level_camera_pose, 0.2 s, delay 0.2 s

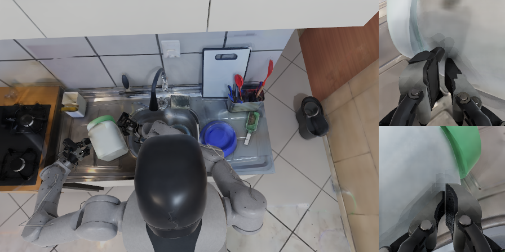R -383 1163 379, -92 33 21, 30 25 92, 0. L -526 1163 303, 56 22 80, 81 6 -58, 0. Camera 1237, 0 95 31, 100 0 0
R404791345408533521530525592000 L368791326556522580581506442000

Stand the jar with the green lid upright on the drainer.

R401789341407531518526526593000 L371790327557520580581506441000
